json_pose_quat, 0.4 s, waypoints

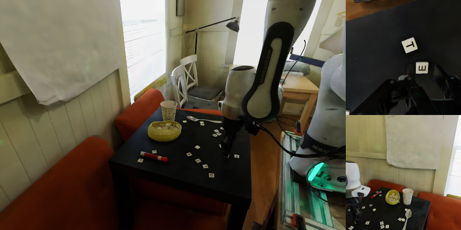R 290 17 27, -1 0 -100, 11 99 0, 34. Camera 206 666 520, 41 -78 -47, -88 -47 1
{"arm": {"position": [0.290, 0.017, 0.027], "rotation": [0.003, -0.056, -0.998, 0.002], "gripper": 0.034}}

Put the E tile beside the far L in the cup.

{"arm": {"position": [0.289, 0.017, 0.011], "rotation": [0.004, -0.056, -0.998, 0.001]}}
